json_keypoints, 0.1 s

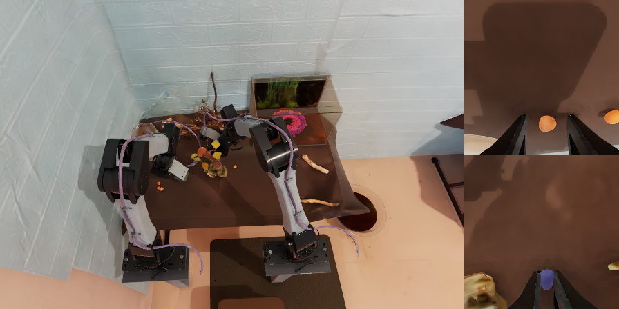R 398 57 21, -7 69 -72, 95 -18 -26, 9. L 329 243 15, 10 34 -94, -95 31 2, 30. Camera -166 -25 930, 52 -1 -85, -5 -100 -2
{"right": {"points": [406.6, -26.0, 107.7, 384.7, 59.3, 24.9, 412.1, 54.2, 17.5]}, "left": {"points": [318.0, 202.2, 127.9, 305.7, 250.3, 15.8, 353.2, 234.7, 15.1]}}

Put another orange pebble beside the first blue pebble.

{"right": {"points": [406.5, -26.1, 107.5, 386.3, 58.9, 24.3, 410.0, 54.5, 17.8]}, "left": {"points": [318.0, 201.9, 127.9, 306.9, 249.7, 15.8, 352.0, 234.8, 15.1]}}
